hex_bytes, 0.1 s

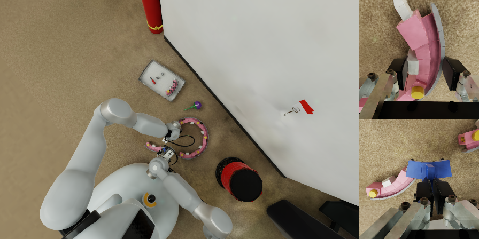R -86 1150 -151, 4 99 10, 71 4 -71, 8. L -15 1246 28, 10 99 12, -80 1 60, 47. Camera 1267, 0 100 6, 100 0 0

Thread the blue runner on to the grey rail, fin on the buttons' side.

8027FA7FF800800800FFF800800800800800800C9F
